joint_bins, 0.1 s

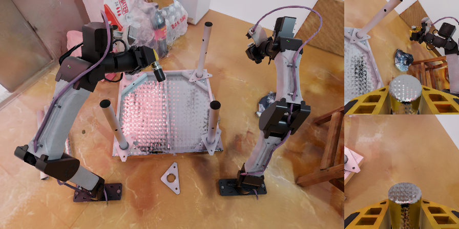R joints -13 115 127 -55 -17 -42, 526 -382 320, 75 13 -65, 44 -83 34, 26. L joints -28 90 115 -51 29 -44, 326 46 461, 47 -80 -37, -31 -54 78, 27. Camera -145 4 900, 51 -2 -86, -4 -100 0

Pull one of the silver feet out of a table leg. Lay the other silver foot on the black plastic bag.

126 130 125 126 129 123 0 124 133 128 134 125 118 0
